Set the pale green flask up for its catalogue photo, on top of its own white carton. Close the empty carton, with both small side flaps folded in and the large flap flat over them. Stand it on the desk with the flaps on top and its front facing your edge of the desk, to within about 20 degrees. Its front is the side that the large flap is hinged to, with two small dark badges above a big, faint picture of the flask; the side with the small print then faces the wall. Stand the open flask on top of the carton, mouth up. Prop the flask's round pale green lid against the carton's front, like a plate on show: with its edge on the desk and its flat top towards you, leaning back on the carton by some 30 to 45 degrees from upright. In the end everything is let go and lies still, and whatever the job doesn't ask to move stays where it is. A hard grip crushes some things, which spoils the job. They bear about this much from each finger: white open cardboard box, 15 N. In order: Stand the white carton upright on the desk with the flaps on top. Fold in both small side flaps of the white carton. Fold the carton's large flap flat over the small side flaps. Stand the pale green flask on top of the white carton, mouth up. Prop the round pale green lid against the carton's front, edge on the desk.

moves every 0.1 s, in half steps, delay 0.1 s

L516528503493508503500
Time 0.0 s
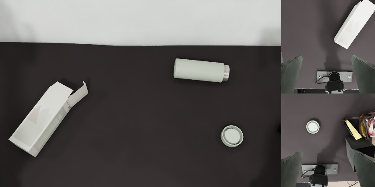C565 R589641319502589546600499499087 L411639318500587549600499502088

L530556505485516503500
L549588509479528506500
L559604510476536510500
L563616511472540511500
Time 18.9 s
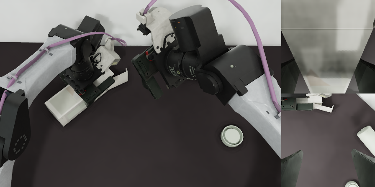C565 R514654335451572550571500570087 L463707344505600504569499428086

L500498500500500500492
L502498502500500498492
L502496502502500498492
L502498502502500500492
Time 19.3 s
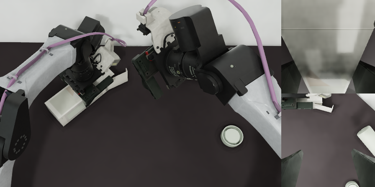C565 R514654335451572550571500570087 L462707343505600503569499428076

L502498502502500500492
L500496502502500500492
L500496502500500498492
L502498502500500498495
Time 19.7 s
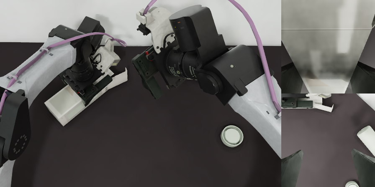C565 R514654335451572550571500570087 L462707343505600503569499428068

L502498502500500498495
L502496502502500500506
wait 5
L502466502
L502434502
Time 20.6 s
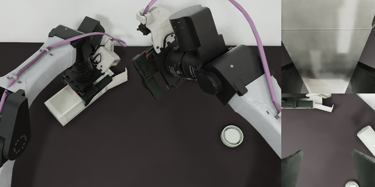C565 R514654335451572550571500570087 L462707343505600503569499428068

L510406514516504493500
L519396530531510485500
L521406528542514481500
L523418528550518478500
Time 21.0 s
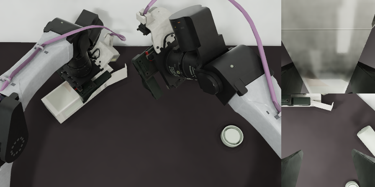C565 R514654335451572550571500570087 L463698344507599507568501427068

L520442514546522482500
L520464501539524485500
L520476500537524486500
L523474498537524484500
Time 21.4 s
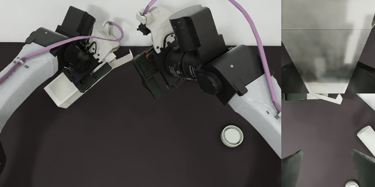C565 R514654335451572550571500570087 L466691350519592535563515424068

L525468498540526483500
L526466501542526483500
L527468499540526483500
L527472497539528485500
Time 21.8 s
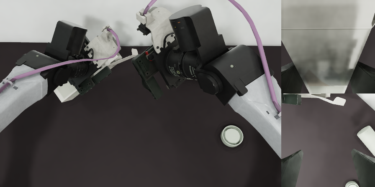C565 R514654335451572550571500570087 L469688354532578554558529424068

L527474497539528485500
L527472497539528485500
L529474495539526485500
L531476495539526485500
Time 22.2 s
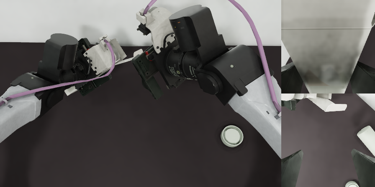C565 R514654335451572550571500570087 L473685356545559567553542427068

L536482492539526485500
L541486489539526487500
L550490482539526487500
L561500478539528487500
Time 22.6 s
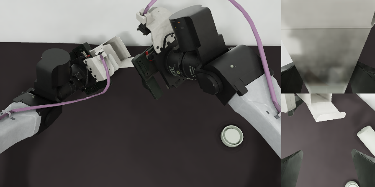C565 R514654335451572550571500570087 L478680358557534575552555435068

L567520475532526489500
L564544473521522496500
L555542473516518499500
L547530478514516498500
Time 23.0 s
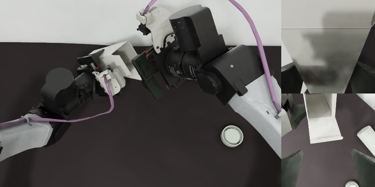C565 R514654335451572550571500570087 L488679357567512573551565443068

L538524482513512498500
L531522483510510500500
L527524484508510501500
L523520486506508501500
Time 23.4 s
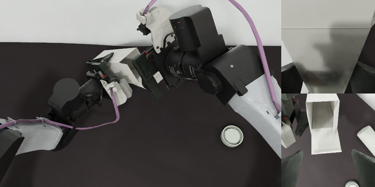C565 R514654335451572550571500570087 L493680355571503570550568447068

L522520488506508501500
L525518486506508501500
L523518486506508501500
L516516489504506501500
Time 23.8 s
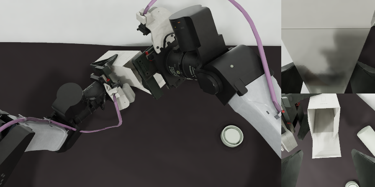C565 R514654335451572550572500570087 L496681354572498569550570449068

L512514490502506502500
L508512491
L508510491
L508510491
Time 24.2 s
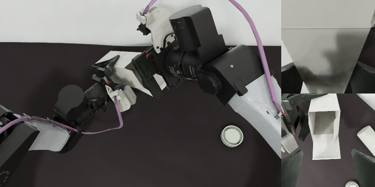C565 R514654335451572550571500570087 L497682354573497568550570449068

L508510491
L507510493
L505510495
L501506496
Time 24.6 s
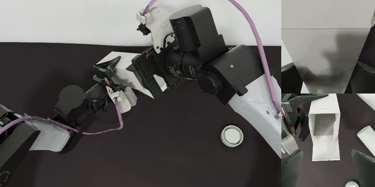C565 R514654335451572550571500570087 L498682354574498567549570449068

hold
hold
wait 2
R488514508495496503500
R479528515493492505500
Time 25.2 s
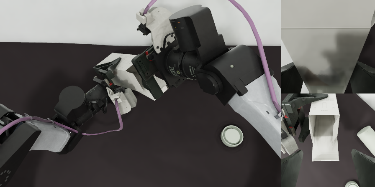C565 R514654335451572550571500570087 L498683353575498567548571448068

R470542519490488508500
R468546519488486510495
R478534508491488506500
R484536507489490506495
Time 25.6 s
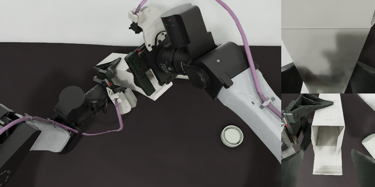C565 R508659339447571546568504573084 L498683353575498567548571448068

R486532510491490506500
R486534510491490506500
R493530507491490503500
R498520502494494501462
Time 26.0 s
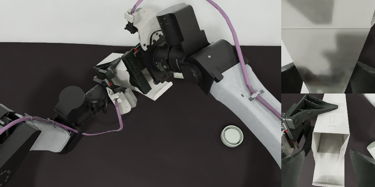C565 R505662340443571541565509575080 L498683353575498567548571448068

R502512500496496501462
R504506501498496502479
R504506501
R506506501
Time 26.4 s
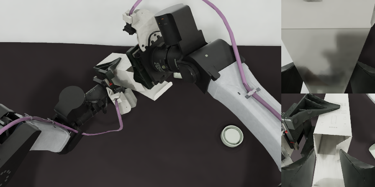C565 R504664340442571540564510576043 L498683353575498567548571448068

R504506501
R499510504500502498490
R495516505503506494490
R493520507503510492485
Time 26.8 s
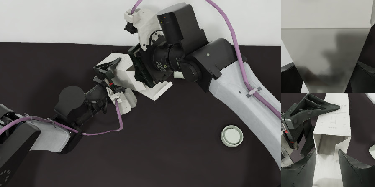C565 R505663341441571540564510577036 L498683353575498567548571448068

R497526508504514490491
R498526502502512490495
R496530499500512490490
R496532499500514488490
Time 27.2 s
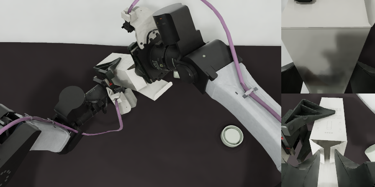C565 R504663343444570545566505575023 L498683353575498567548571448068

R496532497500512490495
R499528496497508491500
R503524494497506493500
R503522492497506495500
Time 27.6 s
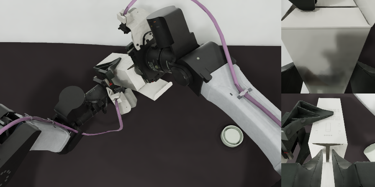C565 R503665344447570547569503573015 L498683353575498567548571448068

R501522492497506495500
R501522492497504495500
R503518492497504495500 L502496500
R503514492 L504494503
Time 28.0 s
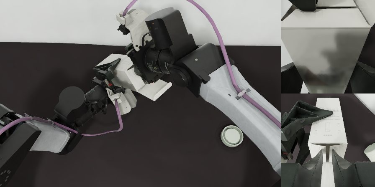C565 R503666344448571548569502572015 L497684353574499567548571448068

R501510494 L504492503
R501508494 L504490503
R501504496 L504488503
R501502496 L504490503
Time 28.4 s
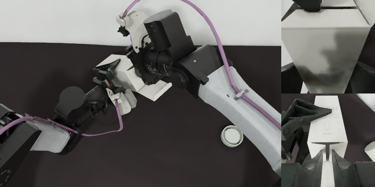C565 R503667344450572548571502571015 L497685353574500567548570447068

L504488503
L504488503
L504488503
R518478481 L504490503
R537454462 L504490501
R551428452 L504492501
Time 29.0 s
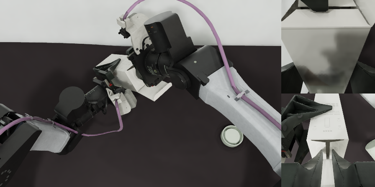C565 R505669341452574546571502571015 L497683353574498567548571448068

R552396456509500508500
R552382458512498510500 L498508500
R554386461512498510500 L498508500
R550430468523498520500 L498506500
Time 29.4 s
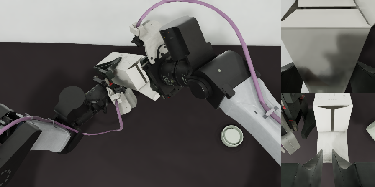C565 R514661330454578543571503570015 L498682353575497566548571449068

R543466473533498530500
R542498467530498528500
R541522465526498525500
R536532468528498527500
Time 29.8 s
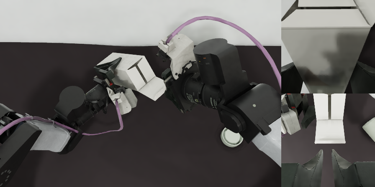C565 R521659325445564554571502570015 L498683353575498566548571448068

R531524471522498522500
R505520497524496525500
R477520526529498530500
R478524522520498524500
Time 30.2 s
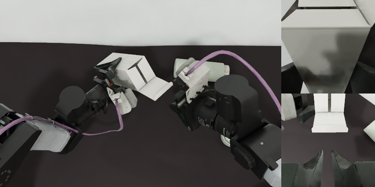C565 R523667322437547562570501571015 L498683353575498566548571448068

R471516527511500518500
R456496545513500519500
R450470554510500514500
R453456549503500507500
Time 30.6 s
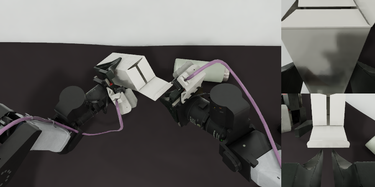C565 R518672328433535566570502571015 L498683353575498566548571448068

R452430556507500507500
R448406564514502511500
R458420554513502508500
R466440545511502508500
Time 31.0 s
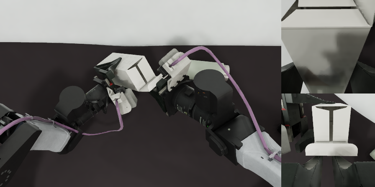C565 R511670334432536564569503572015 L498683353575498566548571448068

R470448542511502508500
R470450542511502508500
R473444540513502508500
R477442537513502508500
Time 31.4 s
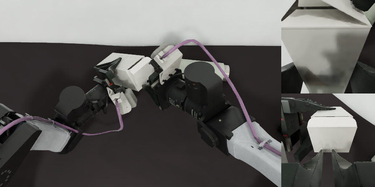C565 R508671337432538563569504572015 L498683353574498567548571448068

R478444533513502508500
R476448532513502508500 L503498496
R476452532513502508500 L505498495
R476454534513502508500 L507498495
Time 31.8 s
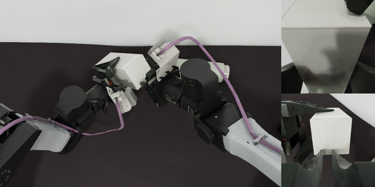C565 R506671339433538564570503571015 L497683354572499569549571449068

R478454531513500508500 L510496492502506500500
R479452527513500508500 L512496490502508500500
R481452525511500508500 L514496488502508500500
R484452524511500508500 L514496488502508500500
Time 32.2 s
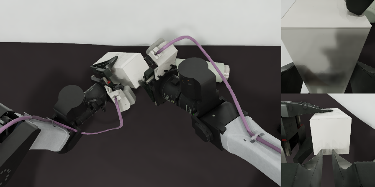C565 R505671340433537564570503571015 L496684355572499570550571450068

R484452524511500508500 L514496488502508500500
R484452524511500508500 L514496488502508500500
R484456522511500508500 L514496488502508500500
R489468514507500505500 L514498490502506500500
R497484506 L509498494
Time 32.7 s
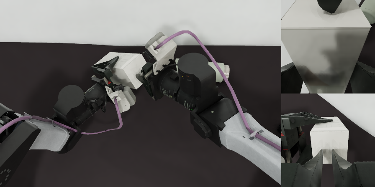C565 R504667342432533566570503571015 L496683354573499568549571449068

R500496502 L505498497
hold
hold
R515488486
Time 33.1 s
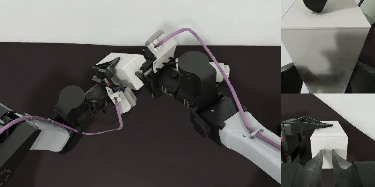C565 R503665343432532566570502571015 L497683354574499568549571448068

R531478471
R559472466491516505509
R581470466482530511509 L491500506
R588496483469546517517 L474506522490494496500
